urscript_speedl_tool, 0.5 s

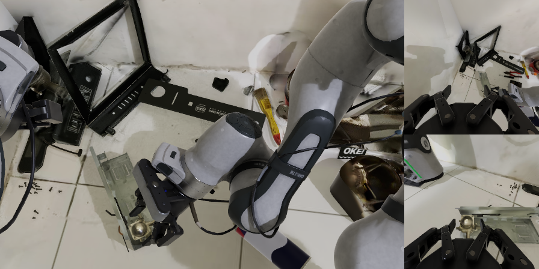R -134 929 328, -61 74 -29, -43 0 90, 70. L -286 582 371, -12 89 44, 98 3 22, 89. Camera 976, 0 85 52, 100 0 0

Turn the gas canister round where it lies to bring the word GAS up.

speedl(in_tool([0.018, 0.000, -0.031, 0.00, 0.00, 0.00]), a=5) # right
rq_move(56) # right
speedl(in_tool([0.000, 0.000, 0.000, 0.00, 0.00, 0.00]), a=5) # left
rq_move(1) # left
